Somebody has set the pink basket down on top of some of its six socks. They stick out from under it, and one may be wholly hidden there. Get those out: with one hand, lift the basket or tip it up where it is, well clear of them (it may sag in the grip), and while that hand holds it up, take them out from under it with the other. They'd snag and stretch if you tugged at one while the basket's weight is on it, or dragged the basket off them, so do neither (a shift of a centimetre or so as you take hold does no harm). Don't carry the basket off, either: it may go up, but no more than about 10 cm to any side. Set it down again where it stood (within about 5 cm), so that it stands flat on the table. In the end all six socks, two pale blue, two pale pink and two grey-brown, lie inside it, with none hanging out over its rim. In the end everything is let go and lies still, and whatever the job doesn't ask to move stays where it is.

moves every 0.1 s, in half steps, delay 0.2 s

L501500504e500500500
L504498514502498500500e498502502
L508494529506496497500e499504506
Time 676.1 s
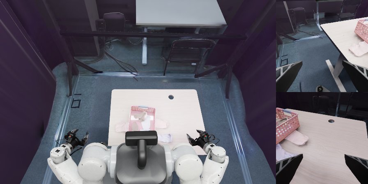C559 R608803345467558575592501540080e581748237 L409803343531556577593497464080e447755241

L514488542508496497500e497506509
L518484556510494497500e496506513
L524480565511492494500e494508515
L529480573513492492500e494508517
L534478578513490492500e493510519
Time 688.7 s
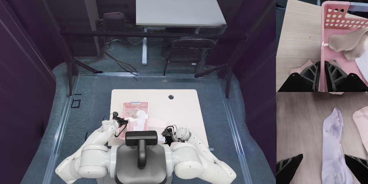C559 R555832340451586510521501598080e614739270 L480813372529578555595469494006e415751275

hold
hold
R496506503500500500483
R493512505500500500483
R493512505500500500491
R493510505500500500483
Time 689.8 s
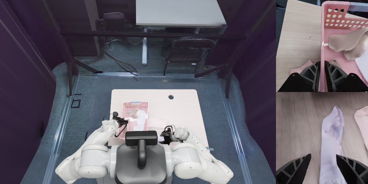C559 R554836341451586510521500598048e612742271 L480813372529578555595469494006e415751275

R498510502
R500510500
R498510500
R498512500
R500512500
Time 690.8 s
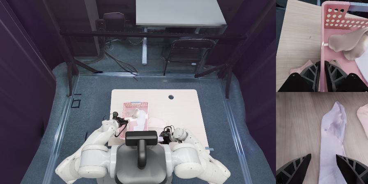C559 R553840342450586511520500598048e610744272 L480813372529578555595469494006e415751275

R503508493498502498460
R504510487496500499467
R507508491498500498485
R507506493498500498491
R505506493498500498491
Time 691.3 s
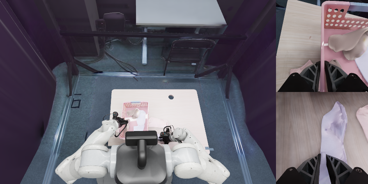C559 R552840342450586511521499598010e610745272 L480813372529578555595469494006e415751275

R505506493498500498491
R505506493
R505506493
R505506495
R503504495
R503504495
R503504495
R503504495
R503504495
R503504495
R503504495
R503504495
R503504495
R503504495
R507494495500502498491
R511482494500504498491
R510472497
R505466503500504502491
R505468503
R502468502501506504491
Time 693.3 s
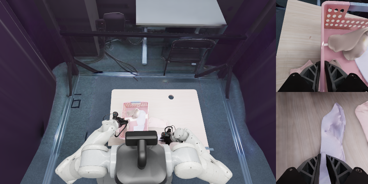C559 R555836341452587511523500597009e612742270 L480813372529578555595469494006e415751275

R500466502501512504491
R500466502500514502491
R500466500500514502491
R500468502501514504491
R500468500501512504491
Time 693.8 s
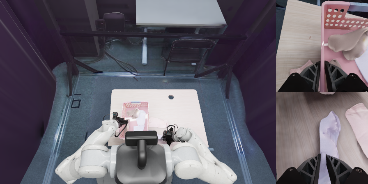C559 R557830341452587515532501595009e615738267 L480813372529578555595469494006e415751275

R500468500501514504491
R498466500501514504491
R498468498498514502491
R498468500500514502491
R498466502501514504491
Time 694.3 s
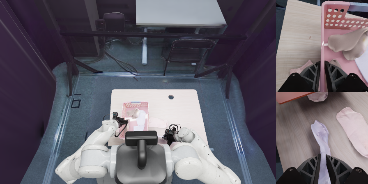C559 R558823341453586520544503590009e616735262 L480813372529578555595469494006e415751275

R498466498499514504491
R498466500501514504491
R496466501501514504491
R496468501501514504491
R494480503503508504491
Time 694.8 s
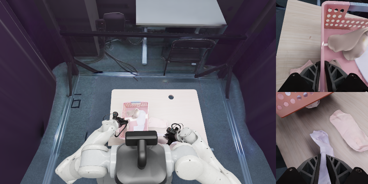C559 R560815341455586525556504583009e615733257 L480813372529578555595469494006e415751275

R494490501
R494494503
R495492505
R495492507
R495492507
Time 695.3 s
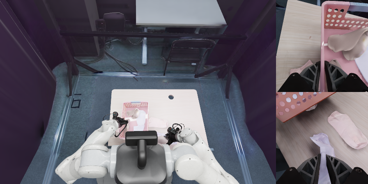C559 R560813341456586527560505580009e614732254 L480813372529578555595469494006e415751275

R497494505
R499496504
hold
hold
hold
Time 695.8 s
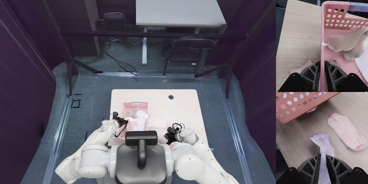C559 R559812341455585528560505580009e614732254 L480813372529578555595469494006e415751275

hold
hold
hold
hold
hold
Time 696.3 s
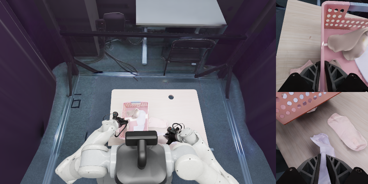C559 R559812341455585528560505580009e614732254 L480813372529578555595469494006e415751275

hold
hold
hold
hold
hold
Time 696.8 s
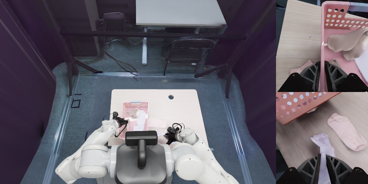C559 R559812341455585528560505580009e614732254 L480813372529578555595469494006e415751275

hold
hold
hold
hold
hold
hold
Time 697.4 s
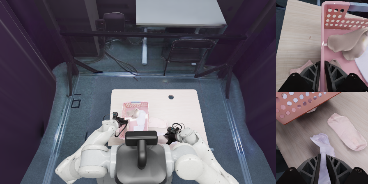C559 R559812341455585528560505580009e614732254 L480813372529578555595469494006e415751275

hold
hold
hold
hold
hold
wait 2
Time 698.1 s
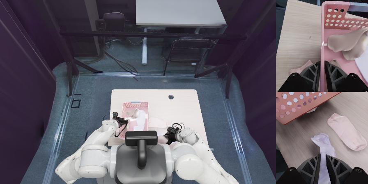C559 R559812341455585528560505580009e614732254 L480813372529578555595469494006e415751275

hold
hold
hold
hold
hold
hold
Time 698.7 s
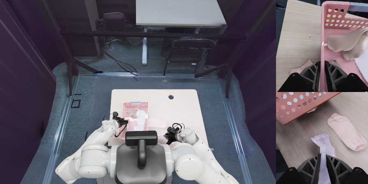C559 R559812341455585528560505580009e614732254 L480813372529578555595469494006e415751275

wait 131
R499490506498504500492
R498480512498508500492
R492470517500510502492
R492470517500510502492
R494474517502510502492
R497474519502510502492
R494474515500510502492
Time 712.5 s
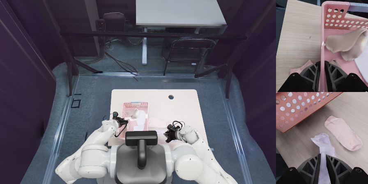C559 R559807344457585530565506575009e613734254 L480813372529578555595469494006e415751275

R495472519500512502492
R495470519500512502492
R496472517502510502492e501504506
R494472517502508502492e501502508
R498476514500508500492
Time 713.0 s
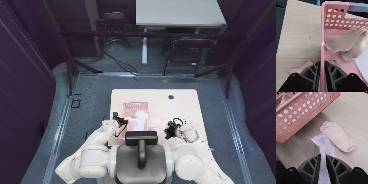C559 R558800348459584535573508568009e611737254 L480813372529578555595469494006e415751275

R497472519500510500492
R495470519500512502492
R495472519502510502492
R494472517502510502492e534470525
R496472515500510500492e550452537
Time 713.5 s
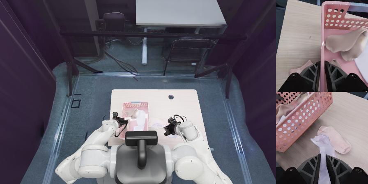C559 R557795352462585537579509560009e611738256 L480813372529578555595469494006e415751275

R500476512497506496492
R500476512500506498492
R500476514502506498492
R498476512500508500492e522476527
R496474515500508500492
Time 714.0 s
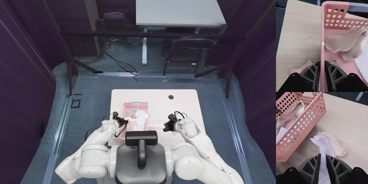C559 R557788356465585540585510553009e618731263 L480813372529578555595469494006e415751275

R496472515500508500491
R494472517500510500492e514484526
R496474515500508500492e514484526
R498474514502506500492
R496472517502508500492
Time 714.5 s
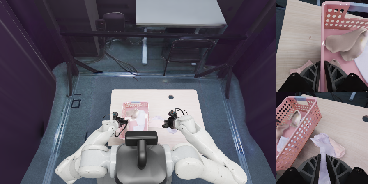C559 R556782359468585542589512544009e621728269 L480813372529578555595469494006e415751275

R494470517500510502492e510488527
R495470519500510502492e515476532
R500474516502508498492
R496472515502508498492
R492472515500510500492e520458539
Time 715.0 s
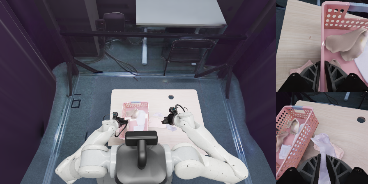C559 R556776362472585544593512536009e623725275 L480813372529578555595469494006e415751275

R491468520502510502492e525442545
R501468520503508495492
R498472516502508498492
R489472518502510502492e503488532
R482474515502512502492e497500537
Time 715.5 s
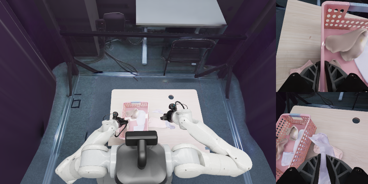C559 R554771365475585546595513527009e626719282 L480813372529578555595469494006e415751275

R482470517504510499492
R474468518504510501492
R476472516503510504492
R470476513503508504492e487516536
R469486507500508502492e486512541
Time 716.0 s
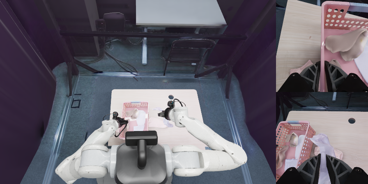C559 R551767368480586548598513516009e624723290 L480813372529578555595469494006e415751275

R467482509502508502492
R465482507503508504492
R466488503503506504492e485506537
R468492501502504502492e489496538
R472488504502506500492
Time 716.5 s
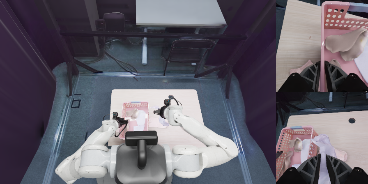C559 R543765368483586548598516507009e619729300 L480813372529578555595469494006e415751275

R468490503502506502492
R462494500501506504492e482502539
R467498499e492480542
R475490506502506500492
R475490506502508500492
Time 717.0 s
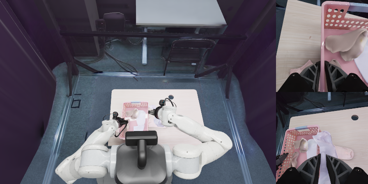C559 R537764368485586549599516502009e615729308 L480813372529578555595469494006e415751275

R471490506504506499492
R471490508504506499492
R475488508504506499492
R475492508502504500492
R473498506502506500492
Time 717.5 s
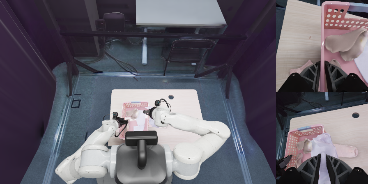C559 R530765367488586549598517495009e612722319 L480813372529578555595469494006e415751275

R470502502502506502492
R470500504502504500492
R476502504502504500492e477470536
R481506505502504500492
R484516504
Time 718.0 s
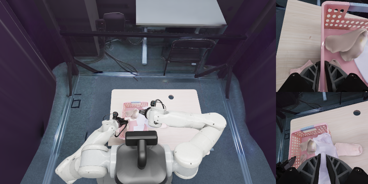C559 R523766367491586550598517489009e607716329 L480813372529578555595469494006e415751275

R488526500e486486516
R487530496500502500492e487480518
R490516503
R492518503
R496526501e495486509
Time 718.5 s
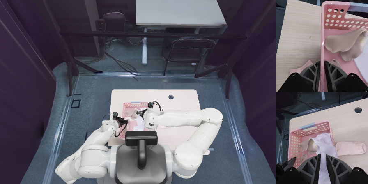C559 R520771367492586550598517487009e603712333 L480813372529578555595469494006e415751275

R500532498e495482509
R501524506
R501522504
R498526500
R496530499e489490510
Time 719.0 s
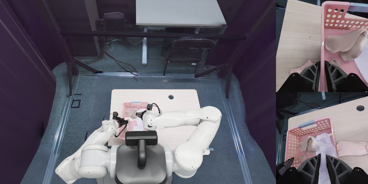C559 R519778367492586551598517487009e602711335 L480813372529578555595469494006e415751275

R498532498e488486512
R499524504
R496522503
R494526499
R494530499
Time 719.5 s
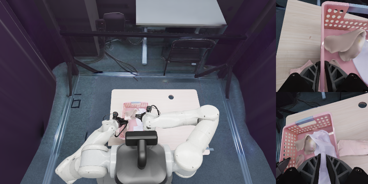C559 R519784368492586551598517487009e600710336 L480813372529578555595469494006e415751275

R495534497e482500513
R497536496e480498515
R498530500
R498528502
R498528500
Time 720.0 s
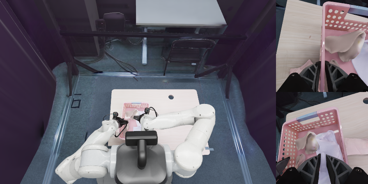C559 R516791367490585551597518488009e596712339 L480813372529578555595469494007e415751275

R498526498
R497524496
R497522496e483498511
R497520496e483494511
R494514503
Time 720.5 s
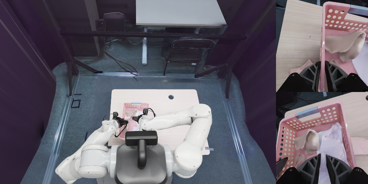C559 R514797367491586551598518487009e593714340 L480813372529578555595469494006e415751275

R494510501
R498506498498502500522
R498504498498502500522
R498500500500500500516
hold
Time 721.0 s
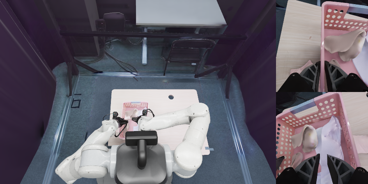C559 R513799368492586551598517486021e591714341 L479812372529578555595469494006e415751275

hold
hold
hold
R500488500500500500514
R500476500500500500514
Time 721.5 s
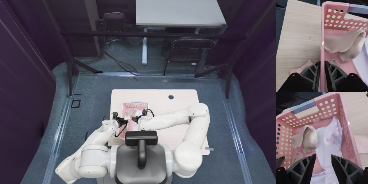C559 R513799368492586551598517486029e591714341 L480813372529578555595469494006e415751275

R500470502500500500508
R500472502
R500482502e501480504
R500492502e499484504
hold
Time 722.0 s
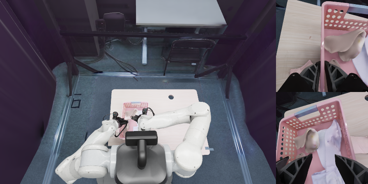C559 R513793368492586550598517486043e591711342 L480813372529578555595469494006e415751275

hold
hold
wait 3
R501498506502498502500e506500497
R500490524511490504500e517494491
R501480548519480505500e530488485
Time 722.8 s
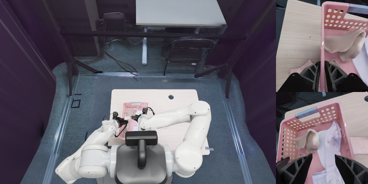C559 R513793368492586551598517486043e592709342 L480813372529578555595469494006e415751275

R503470564525470504500e541484478
R508460570531464503500e552480470
R517458562530458500500e559476461
R527464547527452494500e564474452
R541472530525452488500e565474446
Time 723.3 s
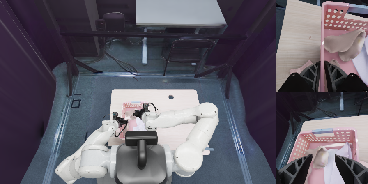C559 R511785382469572562595521524043e602706335 L480813372529578555595469494006e415751275

R554486510520454483500e562476440
R566498494513456478500e559478437
R578512482504462475500e553480433
R585520475500468474500e547484434
R587524471496476474500e538488440
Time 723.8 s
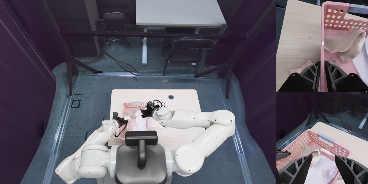C559 R520782382453569555578503563043e615701324 L480813372529578555595469494006e415751275

R579522472495484479500e531490449
R562518479495488482500e520494461
R541510488496494488500e513498476
R518502497e506498489
R507498503
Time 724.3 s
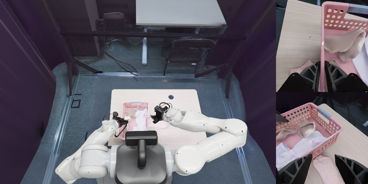C559 R538789374457580542562493578043e622698312 L480813372529578555595469494006e415751275

hold
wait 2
R503504506e500502500
R502520516502494502500e495508509
R504544526502486502500e489516520
R508566529502478500500e484526529
